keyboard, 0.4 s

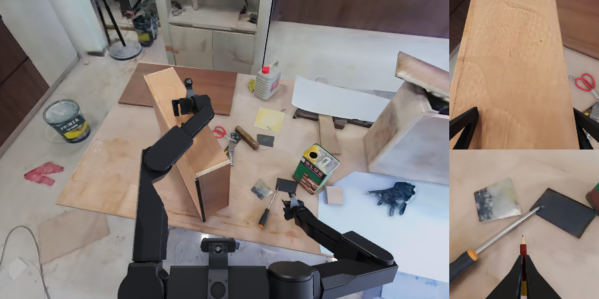R 310 1214 511, -28 65 71, 93 0 36, 4. L -166 829 793, -46 71 54, 87 24 42, 99. Camera 1278, 0 82 57, 100 -1 0

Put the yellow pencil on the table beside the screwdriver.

R> d2 f36 x4 L> x1
